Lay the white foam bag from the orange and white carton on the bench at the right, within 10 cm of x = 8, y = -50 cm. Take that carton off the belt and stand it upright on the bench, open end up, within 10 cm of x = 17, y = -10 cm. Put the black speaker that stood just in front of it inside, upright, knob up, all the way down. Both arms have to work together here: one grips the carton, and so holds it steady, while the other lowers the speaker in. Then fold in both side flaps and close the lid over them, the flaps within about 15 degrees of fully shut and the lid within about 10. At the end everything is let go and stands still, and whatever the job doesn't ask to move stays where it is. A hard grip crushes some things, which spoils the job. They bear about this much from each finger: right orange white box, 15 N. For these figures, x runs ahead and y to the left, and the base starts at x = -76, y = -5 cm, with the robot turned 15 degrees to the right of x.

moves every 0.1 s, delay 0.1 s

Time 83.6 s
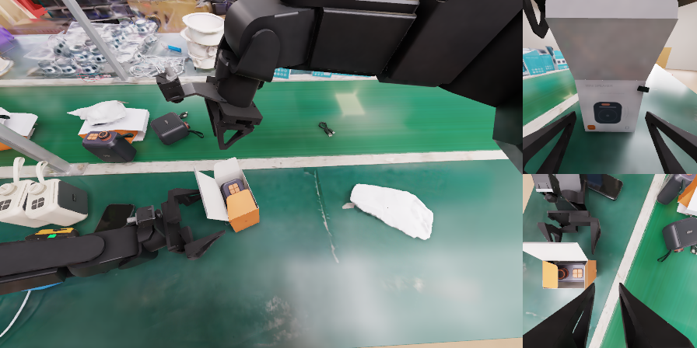C560 R477564307460590485459497591035e574514312 L475588278591500542542499409099e371539247

R505520478497500498500e504522499
R511511465498497499500e510519497
R514510461
R511509472
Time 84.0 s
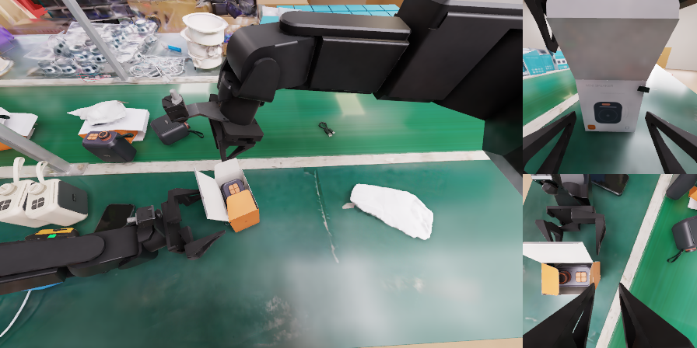C560 R480568298461591483460500592035e575518312 L475588278591500542542499409099e371539247

R510508472
R509508474
R512509472
R508508480
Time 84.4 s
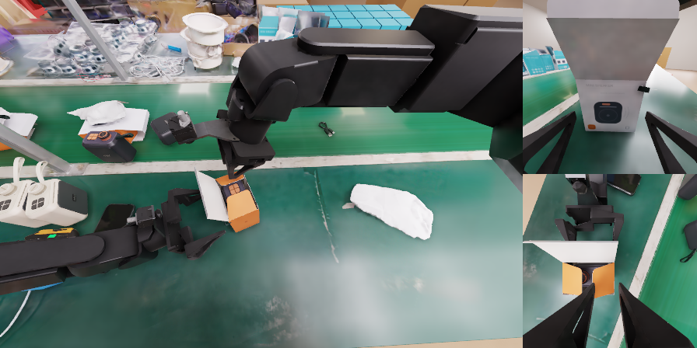C560 R484568289461590483459499591035e579520311 L475588278591500542542499409099e371539247

R505511485
R504514488
R505516487
R505515488
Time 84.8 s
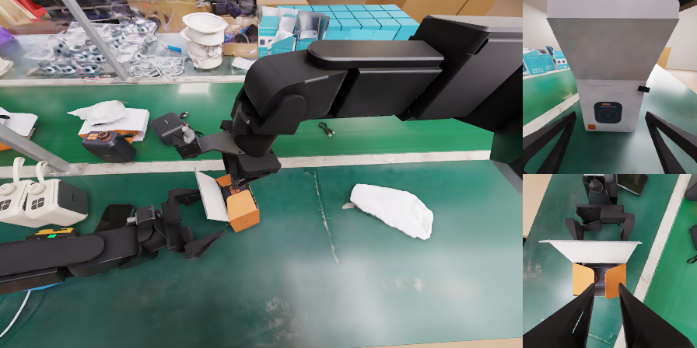C560 R485570286461590483458499591035e581522311 L475588278591500542542499409099e371539247

R503512492
R502513494
R502515496
R502516496
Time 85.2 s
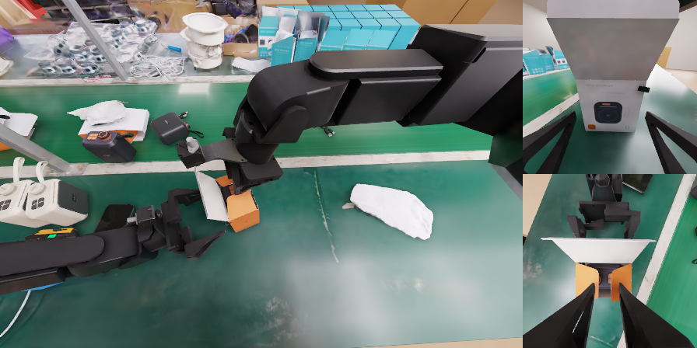C560 R486572284460590483458499591035e581523310 L475588278591500542542499409099e371539247

R502516497
R501513498
R501511497
R501509498
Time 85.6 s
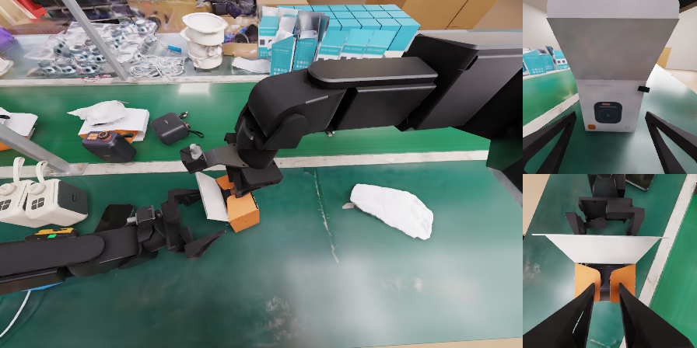C560 R486573284461590483458499591035e581525310 L475588278591500542542499409099e371539247

R501509498
R501509498
R501509498
R501508499
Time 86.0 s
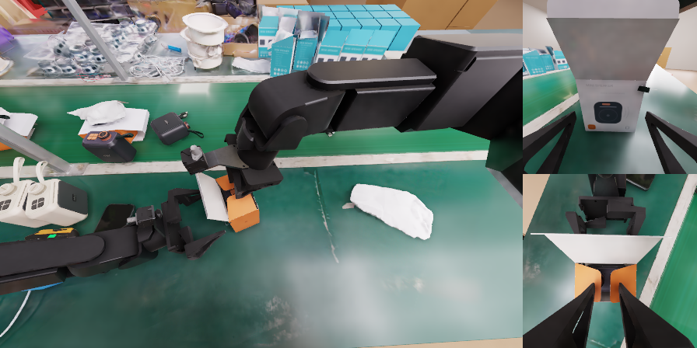C560 R486575283461590482458500591035e581525310 L475588278591500542542499409099e371539247

R500504500
R500502501
hold
hold
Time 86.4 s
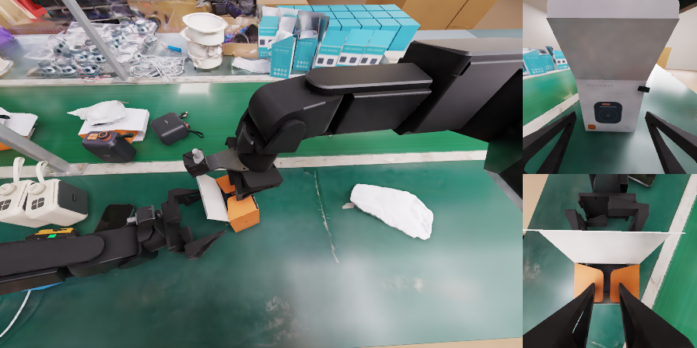C560 R486576284461590482458500591035e581525310 L475588278591500542542499409099e370536246

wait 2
R502489500 L495489498498500505495
R503477501 L490478496496501509495
R512466504 L486455494496501511495
R519457509504500502500 L488445493496502513495
R529467510504500501500 L500449497498502511495
